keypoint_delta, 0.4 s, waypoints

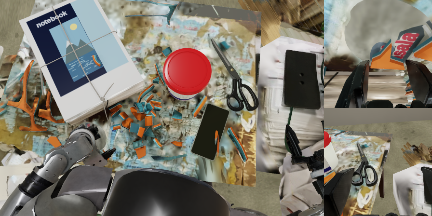R 334 531 92, -11 27 96, 99 5 10, 81. L -223 688 104, -21 91 35, -86 -1 -50, 43. Camera 704, 0 97 25, 100 0 0

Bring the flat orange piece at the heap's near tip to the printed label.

R500500500500499500500499500 L500490500493501496506501503
